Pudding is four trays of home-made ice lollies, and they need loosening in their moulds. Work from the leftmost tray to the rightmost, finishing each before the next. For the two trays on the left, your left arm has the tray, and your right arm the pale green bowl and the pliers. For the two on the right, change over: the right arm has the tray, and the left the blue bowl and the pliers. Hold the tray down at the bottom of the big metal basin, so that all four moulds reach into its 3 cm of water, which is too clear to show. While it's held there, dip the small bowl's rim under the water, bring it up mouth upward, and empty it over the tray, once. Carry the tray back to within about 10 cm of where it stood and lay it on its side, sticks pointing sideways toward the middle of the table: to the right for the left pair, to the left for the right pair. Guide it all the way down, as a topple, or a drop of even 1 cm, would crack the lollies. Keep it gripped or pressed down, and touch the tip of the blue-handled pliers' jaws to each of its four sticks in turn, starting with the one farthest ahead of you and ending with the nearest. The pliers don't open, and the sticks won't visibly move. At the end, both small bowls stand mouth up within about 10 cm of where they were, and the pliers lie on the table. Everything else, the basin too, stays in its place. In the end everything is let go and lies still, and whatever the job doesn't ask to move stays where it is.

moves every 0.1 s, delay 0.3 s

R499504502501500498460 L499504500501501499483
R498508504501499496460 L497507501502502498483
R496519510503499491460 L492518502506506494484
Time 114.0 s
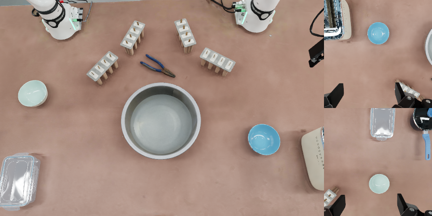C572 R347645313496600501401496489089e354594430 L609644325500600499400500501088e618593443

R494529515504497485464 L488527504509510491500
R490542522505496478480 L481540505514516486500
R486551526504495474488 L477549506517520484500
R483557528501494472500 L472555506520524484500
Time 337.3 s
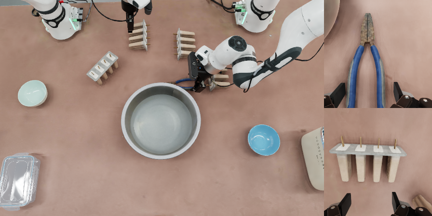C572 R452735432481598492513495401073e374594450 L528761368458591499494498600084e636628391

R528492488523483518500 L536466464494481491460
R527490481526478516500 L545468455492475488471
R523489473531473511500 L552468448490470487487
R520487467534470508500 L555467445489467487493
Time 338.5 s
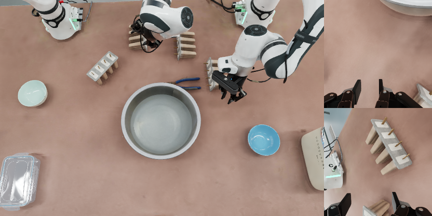C572 R463725404442573535569567473073e398624400 L572744334495591460430526566035e628603416

R471506455535465478500 L554476448477468512500
R467511456534465477500 L554480452478467516500
R464519460531465476500 L549486457479465522500
R463525463529465476500e468516476 L544492460481464527500
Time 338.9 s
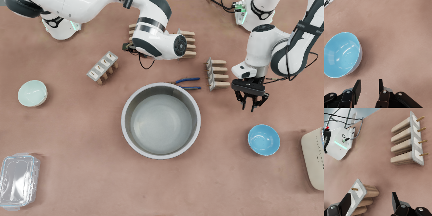C572 R455726387442570543582552525073e392631390 L594739322509580441412534532035e628601420

R466526471524469478500e469515479 L533499464483463531500
R470526479519472481500 L523504466485464533500
R481520489512480486500 L513506469488469531500
R489515496507485489500 L506506472490474528500
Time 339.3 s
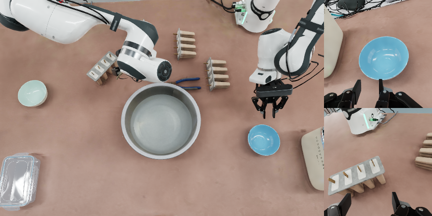C572 R442733372444568547575518564073e384637382 L613737313519569430402517489035e632602419

R498507501502490494500e483512490 L499503476493482522500
R502502504499493496500e485512491 L495500479494488516500
R504499506498496498500 L492497482496494510500
R503498506 L490494484496497506500
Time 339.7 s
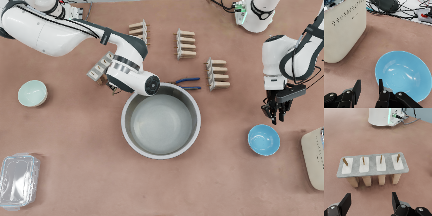C572 R436739367445569547565500576073e378641378 L620741309524567430410489459035e638605416

R501498505 L489493485497499504500
R501497505497499501500 L489492486497500504500
R501496505497499501500 L489493487498501503500
R500497504 L490493487498501503500
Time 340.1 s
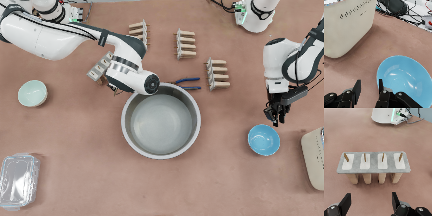C572 R437740367445570546563497578073e376643376 L620742308524567430413483454035e640607415

R498499502 L491495489498501503500
R498500500 L492498493
R498501499 L494500497
L496501499
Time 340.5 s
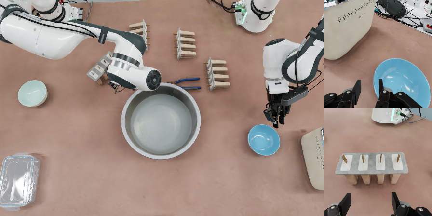C572 R437739369445571544562499579073e375643376 L619740306523566429413481454035e640607414

L498501500
hold
hold
hold
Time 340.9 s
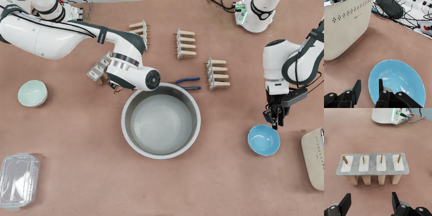C572 R436739368444570544562500578073e375643376 L618740305522566428414479454035e641608414

hold
hold
L502499501
L502499501
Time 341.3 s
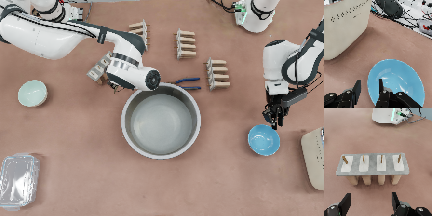C572 R436739368444570544562500578073e375643376 L617740304521566428413479455035e641608413

R499502501 L502502499
R498504502 L502504498
R493510505 L502509495
R489515508e484511492 L502515491
R484522511e477514490 L502521488e523523481
R481527516 L503526485e528529477
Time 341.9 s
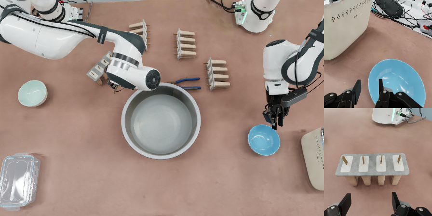C572 R436739369444570544562500579073e374643375 L618740304521566428413479455035e642609413

R482529519501503498500 L503528484
R482528519501503498500 L503528484
R483524517e474515492 L504523486
R485521516e476515493 L505519488
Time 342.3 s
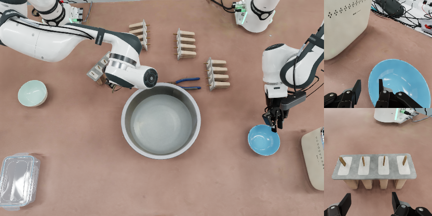C572 R431744371442570543561501580073e371645374 L618745302522565427413479455035e644612410

R488519515 L505514490e522521491
R490518515 L505509492e520517494
R491516512 L504505495
R492513511 L503502497
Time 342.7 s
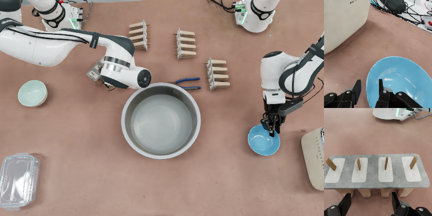C572 R425752376443570543561501579073e364648372 L619752298521566428414477454035e649619404

R495510508e486512496 L502499498
R496508506e487513496 L501498498
R498505504 L501497498e514507502
R499503504 L502499499e514506502
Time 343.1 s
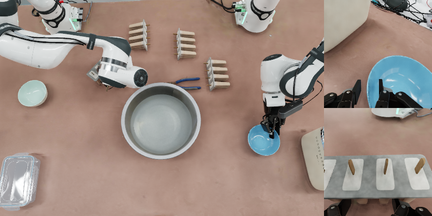C572 R422756379443570544561501579073e361650371 L620754298521566428414477454035e652621403

R500502503 L502501501
R500501502 L502504503
R500500502 L500503503
L498501502
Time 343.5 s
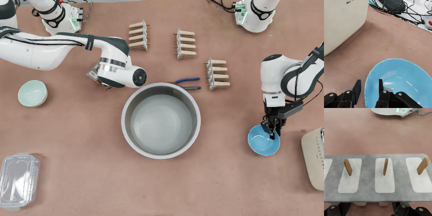C572 R422757379444570544562500579073e359652370 L620752296521565427413478455035e654622404

L498498501
L499498501
L500498501
L501499502
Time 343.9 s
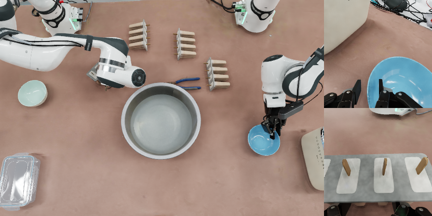C572 R422757380445571544563500578073e358653370 L620753297521566428413478455035e656624404

L501499502
L501499502
L501499502
L501499502
L501499502
L501499501
L501498501
L501498501
L501498501
L501498501
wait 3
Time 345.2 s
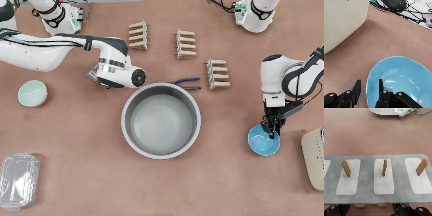C572 R422757380445571544562500578073e358653370 L620753297521566428413479455035e655623404

hold
hold
hold
hold
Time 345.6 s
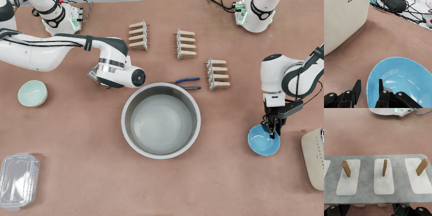C572 R422757380445571544562500578073e358653370 L620753297522566428413479455035e655623404

hold
R500500500500500500460 L499501499500500500465
R500500500500500500460 L499501499500500500465
R500500500500500500460 L499501499500500500467
R500500500500500500460 L500500499500500500484
R500500499500500500460 L500501499500500500492
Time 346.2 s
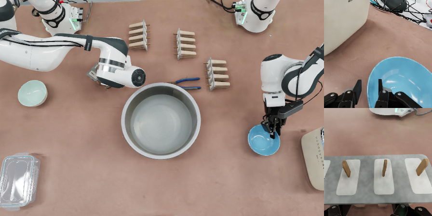C572 R422757380445570544562500578066e358653370 L620753297522566428413479455024e655623404

R500500499500500500460 L501501500501499501492
L501502500501499501492
hold
hold
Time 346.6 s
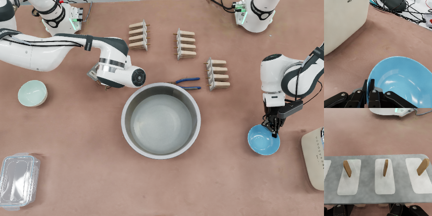C572 R422757380445570544562500578061e358653370 L620753297522566428413479455007e654623404

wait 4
R500498499 L500499499
R500496499 L500497499
R500486499 L500487499
R500475499 L500477499
R499455499 L496461498500506498492
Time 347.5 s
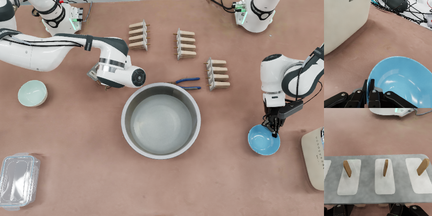C572 R422757380445570544562500578061e358653370 L620753297522566429414479454007e654622404

R498437500 L492447497500510496493
R496423501500504502490e486465512 L481437495500518493493
R495417501500508504490e486459515 L473432494500525490493
R497418501499517507490 L458434494500531486493
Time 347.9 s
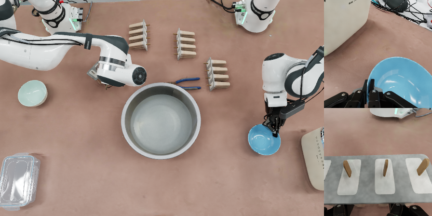C572 R423753380445571544562499579061e357652370 L619749297521568430414479454007e653620406

R500423501499525510490 L448438494500534484493
R507428497499535513490 L435443495499533483493
R513431493499542515490 L426448495499530483493
R525438484499548515490 L419454498498524484493
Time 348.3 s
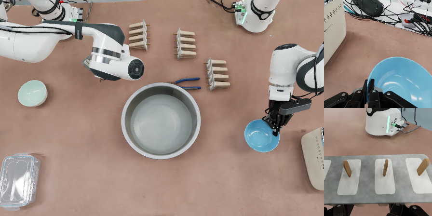C572 R424732381447569550570502572061e354645372 L610733295508569428404487477007e646611412

R533445475498551513490 L416458502498519484493
R544462462496553508490 L416464508498512484493
R554475452493553504490 L419469512498508484493
R559490444491551498490 L420474518497504484493
